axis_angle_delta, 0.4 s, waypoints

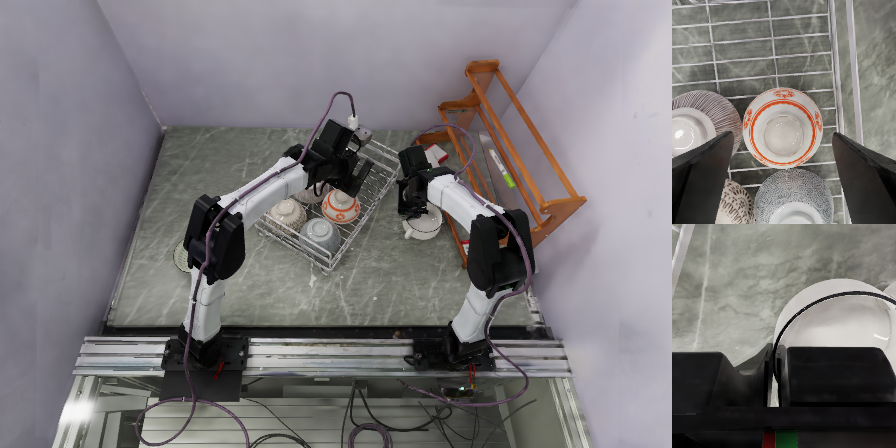R 373 -208 80, 39 -3 -92, -5 -100 1, 5. L 422 -31 176, 56 -44 -70, -62 -79 0, 83. Camera -189 29 957, 52 -4 -86, 0 -100 4

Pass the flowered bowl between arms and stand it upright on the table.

right position: 0.1 0.0 -2.9; rotation: 1.00 -0.07 0.05 2.5; gripper: 0.0
left position: 0.0 0.2 -4.2; rotation: 0.62 0.79 0.00 5.6; gripper: 5.9
